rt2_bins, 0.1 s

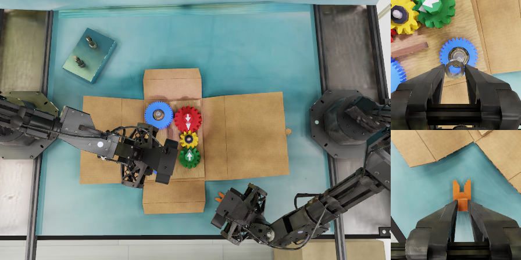R -225 -127 19, 26 39 -88, 85 -53 2, 11. L -106 76 83, -7 -31 -95, -97 23 -1, 24. Camera -160 -29 823, 18 0 -98, 0 -100 0

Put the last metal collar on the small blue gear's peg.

0 128 128 128 128 128 128 255 127 128 126 128 128 128 255
